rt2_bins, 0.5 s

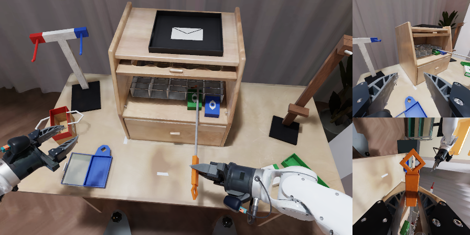R 325 -79 211, 30 87 -39, 1 41 91, 24. L 392 295 253, 82 -52 -26, -54 -84 0, 60. Camera 83 -40 821, 56 3 -83, 5 -100 0

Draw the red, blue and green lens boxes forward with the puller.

0 127 130 131 199 126 128 255 128 128 128 128 128 128 82
